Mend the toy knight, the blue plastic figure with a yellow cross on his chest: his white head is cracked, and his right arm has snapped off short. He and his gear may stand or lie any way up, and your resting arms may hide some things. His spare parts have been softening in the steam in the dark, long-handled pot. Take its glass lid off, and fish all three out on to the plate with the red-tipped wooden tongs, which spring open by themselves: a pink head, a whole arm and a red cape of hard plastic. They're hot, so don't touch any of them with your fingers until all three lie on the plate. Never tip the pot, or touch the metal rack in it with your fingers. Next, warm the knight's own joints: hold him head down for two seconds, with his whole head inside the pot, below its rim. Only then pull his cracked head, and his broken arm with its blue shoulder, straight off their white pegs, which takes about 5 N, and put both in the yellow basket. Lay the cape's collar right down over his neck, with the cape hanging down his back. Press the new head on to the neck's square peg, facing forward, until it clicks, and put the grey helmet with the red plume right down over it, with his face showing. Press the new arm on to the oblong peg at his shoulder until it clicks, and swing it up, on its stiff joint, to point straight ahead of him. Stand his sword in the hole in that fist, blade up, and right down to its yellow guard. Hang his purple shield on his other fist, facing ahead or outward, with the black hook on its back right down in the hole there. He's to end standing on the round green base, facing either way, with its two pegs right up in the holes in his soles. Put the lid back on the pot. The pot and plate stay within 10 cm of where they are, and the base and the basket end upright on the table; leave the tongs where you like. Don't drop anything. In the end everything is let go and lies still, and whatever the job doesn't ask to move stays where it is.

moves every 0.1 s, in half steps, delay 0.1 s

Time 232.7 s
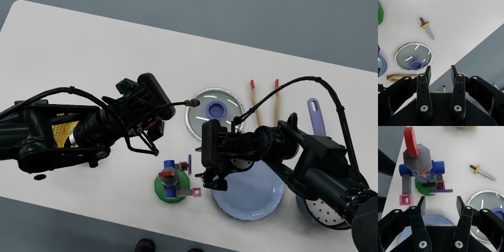C574 R505709290452588504496502400058e567614249 L480691322517588545556529423042e414607276

L490628501469462492507e545562513
L492628500471464493500e548564508
L495620505476470494500
L497618505478472493500
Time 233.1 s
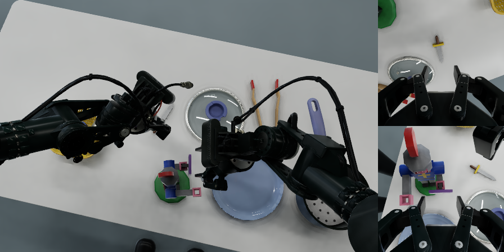C574 R505709290452588504497503400058e566613250 L478716323513595529577509437051e423620278

L496596499482480496500
L498572499487486499500
Re490490503 L498538501494494500500
Re490490503 L498514499
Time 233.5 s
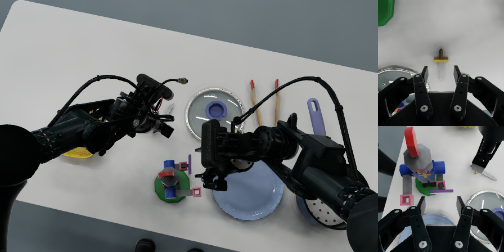C574 R505709290452588504496502400058e565613250 L478733324513597520584500446051e429633277

hold
hold
hold
hold
hold
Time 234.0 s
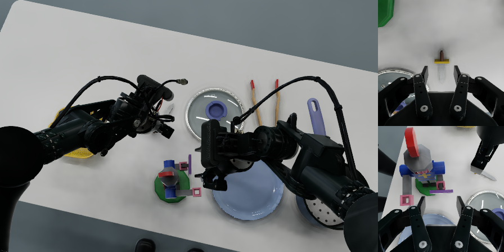C574 R505709290452588504497503400058e564612250 L478734323513597520585500447051e430634277

hold
hold
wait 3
L501522504
L503542510501498502500
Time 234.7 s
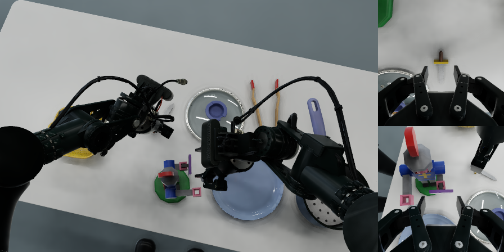C574 R505709290452588504497503400058e564612250 L477735324512597520585500447051e431635277

L505542503
L508532500
L506522500
L506518500
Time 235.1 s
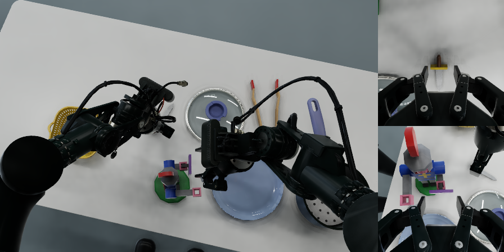C574 R505709290452588504497503400058e564612250 L477741325511597520585501448051e435640274

L506510500
L504504499
hold
hold
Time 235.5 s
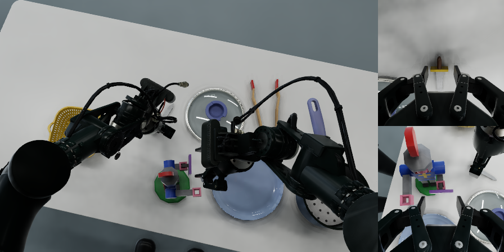C574 R505709290452588504497503400058e564612250 L478743325511597520585501448051e437642273

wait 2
L504500499
L506498498499502498500
L506498498499502498460
L502498501500500500460
L499500502500500500460
L500500500500500500467
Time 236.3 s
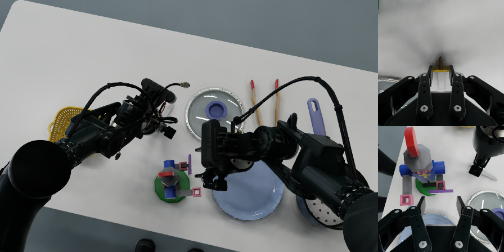C574 R505709290452588504497503400058e564612250 L479743325512597520585500447033e437642274

L500500500500500500467
L500500500500500500467
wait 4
L500472500
L500444500
R511476503497528511491 L516406498514510490490
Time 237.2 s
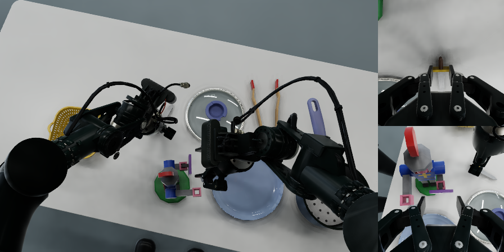C574 R505709290452588504497503400058e566611249 L479740324512597519585500447033e434639275

R524450504495554522490 L530386490526520483490
R538438513487564530482 L543374476537530474490
R538436517481564538487 L549374475542534470490
R539440529474562542480 L557386464547538467490
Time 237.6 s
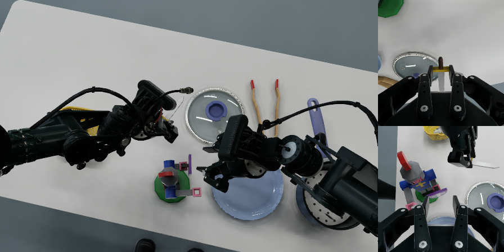C574 R508699292441579517462492408042e576609243 L486718321529589535575502434033e420625278

R538442533468556544486 L562392461554542463490
R533442547467552546489 L563406450552544463490
R528440553465550547495 L561414451550544464490
R523448548469540539500 L546434463538534473490
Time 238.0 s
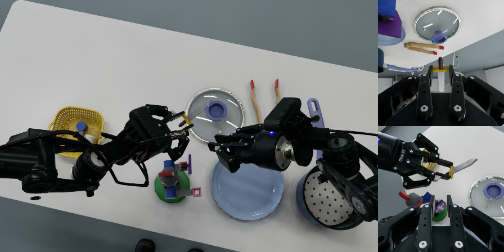C574 R514686300427562527438456435024e586612236 L501696314563559550553515416033e410620277

R517456541476530533500 L530450473528524480490
R508478523488516518500e511522493 L515472488514510490490
R506496507497504505500e509516494 L501494496
R504502499
